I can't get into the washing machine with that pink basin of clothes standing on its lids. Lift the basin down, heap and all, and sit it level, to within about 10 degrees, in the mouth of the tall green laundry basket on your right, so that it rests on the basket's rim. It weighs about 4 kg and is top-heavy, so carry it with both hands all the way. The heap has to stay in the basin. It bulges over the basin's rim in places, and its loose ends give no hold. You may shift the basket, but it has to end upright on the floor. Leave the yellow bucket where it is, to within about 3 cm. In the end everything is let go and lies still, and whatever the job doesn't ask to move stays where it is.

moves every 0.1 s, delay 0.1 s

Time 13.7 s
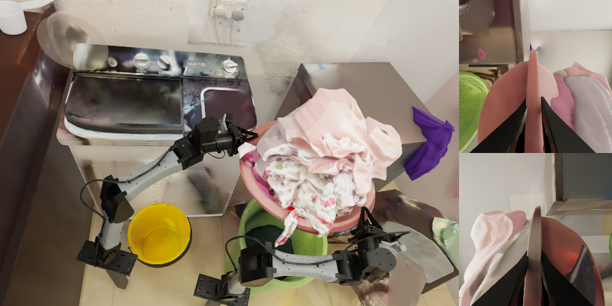C553 R641685346515497599494600504015 L560687404595503531504400500017

R526555473501508498490 L542533496510507483490
R524557474501508499490 L540534495509507483490
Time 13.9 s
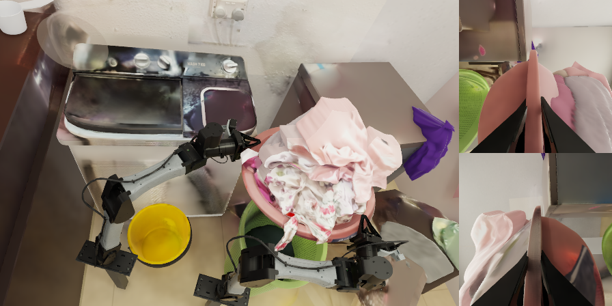C553 R643691342518497598494600504015 L564693402596504528504400500017

R523558474501508499490 L538535495509506483490
R522561475501507500490 L536537494509506483490
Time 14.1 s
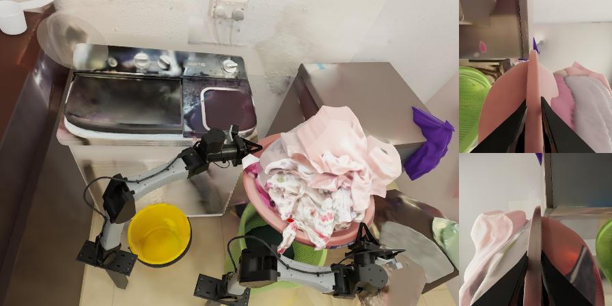C553 R644697338521497598494600504015 L567699401597504525504400500017

R521563476501507500490 L535539494509505483490
R521567478501506501490 L533542493508504483490
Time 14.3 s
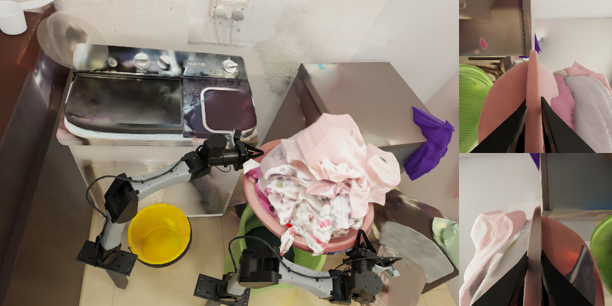C553 R644702334524497597495600504015 L569704399598503522503400500017

R522571479501505502490 L532545492508504483490
R522576481501504503490 L530548492507503484490
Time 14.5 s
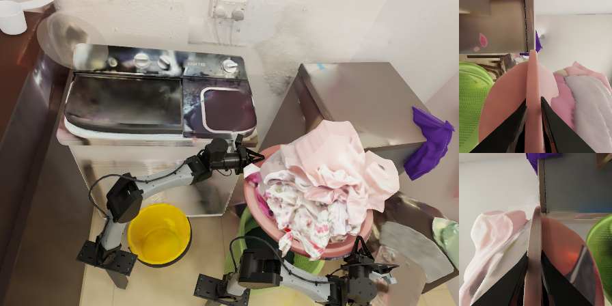C553 R645706331526497596496600504015 L572710398598502519502400499017

R521580483501504504490 L528550492507502484490
R518580487501503504490 L523546494507501485490
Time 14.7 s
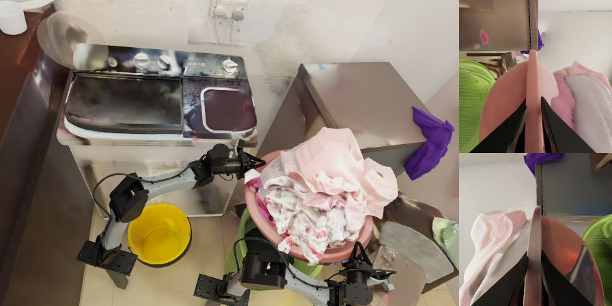C553 R646712328528498596497600504015 L574716397598501517501400499017

R515577490501502504490 L518541495507501485490
R513569493501502504490 L514530497507500485490
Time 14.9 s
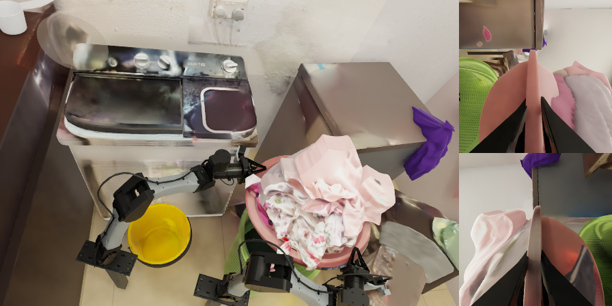C553 R647719326529498596496600503015 L576723396599502516502400499017

R510563496501502504490 L510520498507499484490
R509555498502501504490 L508512499507499484490
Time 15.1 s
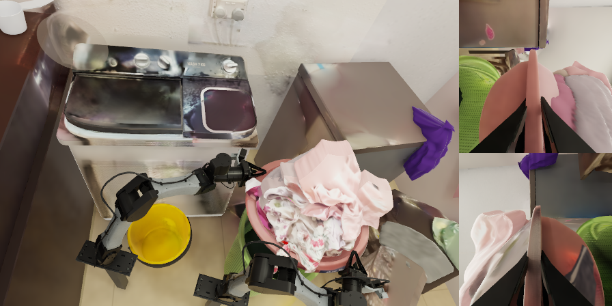C553 R648723325530498595496600503015 L578727395599502515502400500017

R508548498502501504490 L507507499507499484490
R508545499502501504490 L507504500507499484490
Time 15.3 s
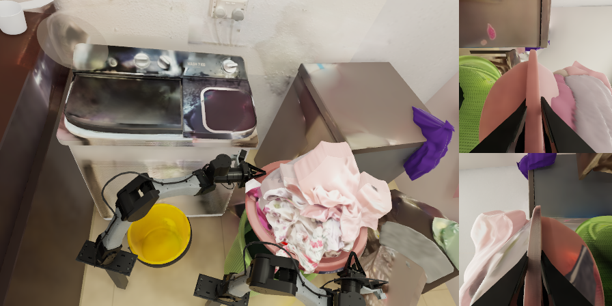C553 R648725325530498595496600503015 L578728395599502515503400500017

R507544499501501504490 L506503500507499484490
R507544499501502504490 L506502500507499483490
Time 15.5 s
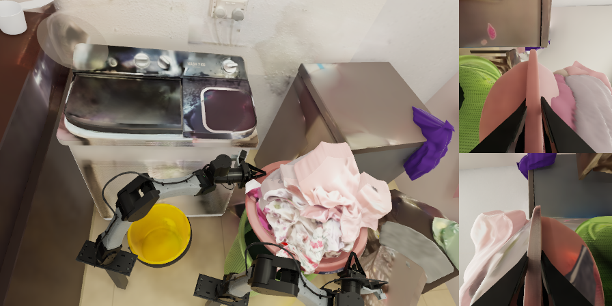C553 R648725325530498595496600503015 L578729395599503515503400499017

R507544499501501504490 L506503500507499484490
R507542499501501504490 L505500500507499483490
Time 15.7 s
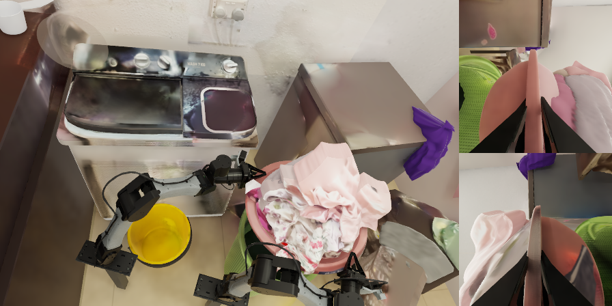C553 R648726324530498595496600503015 L578730395599503515503400499017

R506534499501501503490 L504492500507498483490
R505523500501501502490 L502482500507498482490
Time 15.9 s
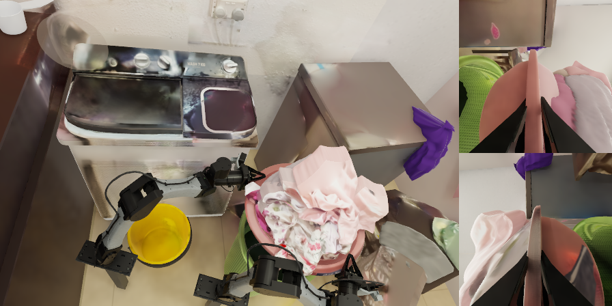C553 R649732324530498595495600503015 L579735395599504514504400500017

R502509500 L500469500508498481490
R500497501 L498459500509498480490
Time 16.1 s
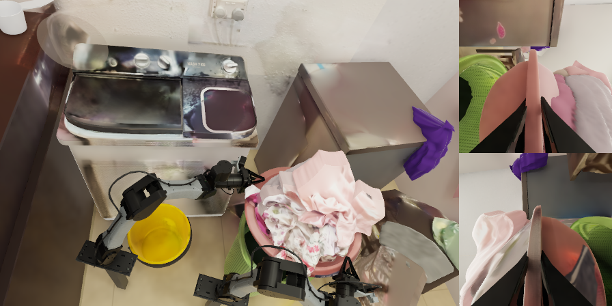C553 R650737324530499595492600504015 L580740395599506514506400501017

R499491501 L496452500509498479490
R499490501 L496451500510498479490
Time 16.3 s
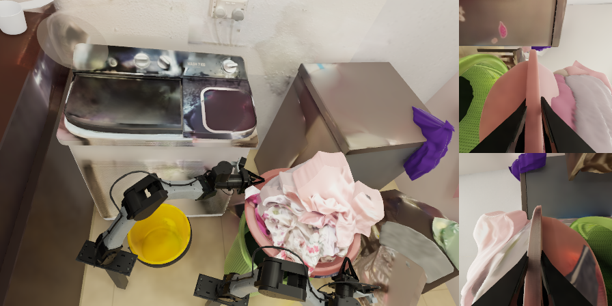C553 R650738324531499595492600504015 L580741395599506514506400501017

R499490501 L496451500510498479490
R499490501 L496451500510498479490
R499490501 L496451500510498479490
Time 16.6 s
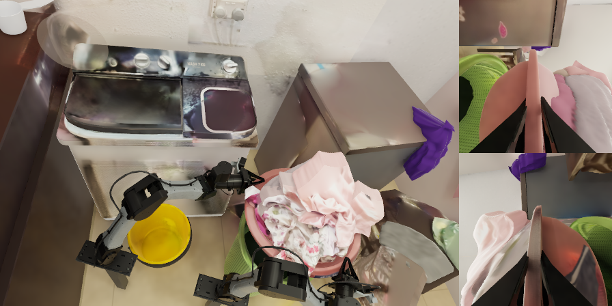C553 R650738324531499595492600504015 L580741395599506514506400501017

R499491501 L496451500510498479490
R499491501 L496451500510498480490
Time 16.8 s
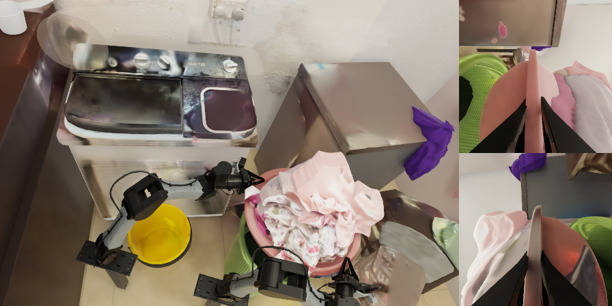C553 R650738324531499595492600504015 L580741395599506514506400501017

R499491501 L497451500510498480490
R499492501 L497451500510499480490
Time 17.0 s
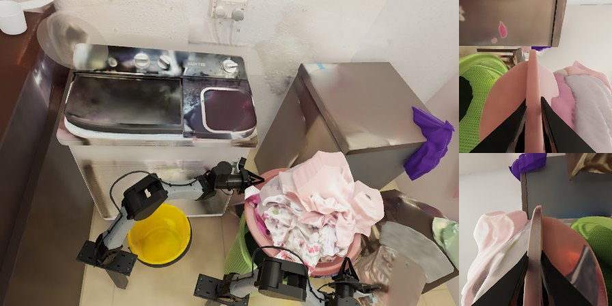C553 R650738324531499595492600504015 L580741395599506514506400502017

R499492501 L497451499510499480490
R499500501 L497460500510499480490
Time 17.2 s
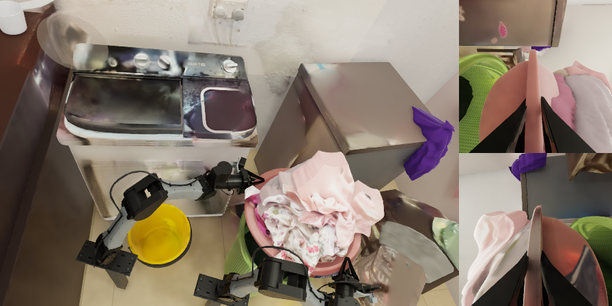C553 R650738324531499595492600504015 L580741395599506514506400502017

R500508502 L497469500510499480490
R500521502 L497484500510499480490
